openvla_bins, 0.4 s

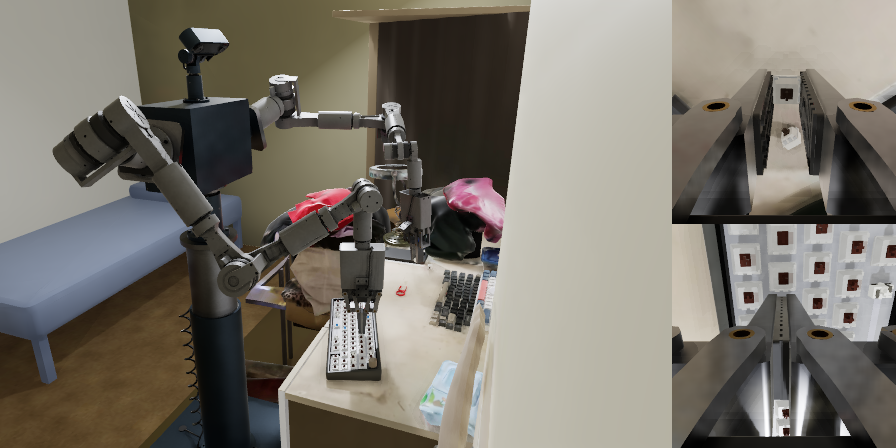R 59 234 1099, 1 94 34, -100 0 4, 0. L 244 97 1434, 9 94 33, -50 -25 83, 14. Camera 639, 0 -94 -34

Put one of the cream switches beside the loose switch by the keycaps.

128 128 128 128 128 128 0 135 147 144 128 128 127 22
